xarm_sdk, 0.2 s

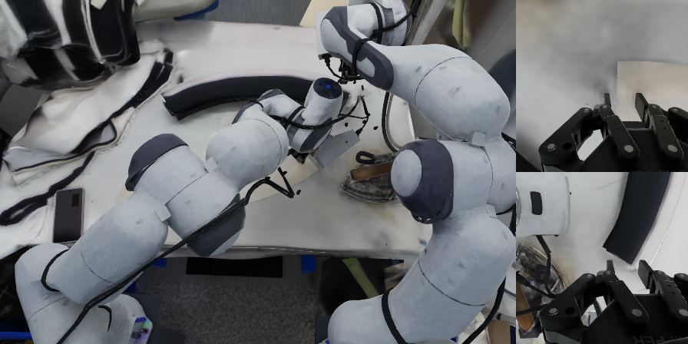R 699 -217 214, -1 0 -100, 99 11 -1, 37. L 533 -151 19, -1 0 -100, -71 70 0, 38. Camera -36 -42 1112, 41 3 -91, 11 -99 2
right.set_servo_cartesian([698.5, -216.8, 214.3, -179.5, -0.2, 96.0])
right.set_gripper_position(358)
left.set_servo_cartesian([533.0, -151.1, 19.4, 179.7, -0.2, -134.7])
left.set_gripper_position(363)

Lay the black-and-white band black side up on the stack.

right.set_servo_cartesian([698.5, -216.8, 214.3, -179.5, -0.2, 95.9])
right.set_gripper_position(364)
left.set_servo_cartesian([532.2, -147.5, 45.2, 179.8, -0.2, -135.2])
left.set_gripper_position(365)
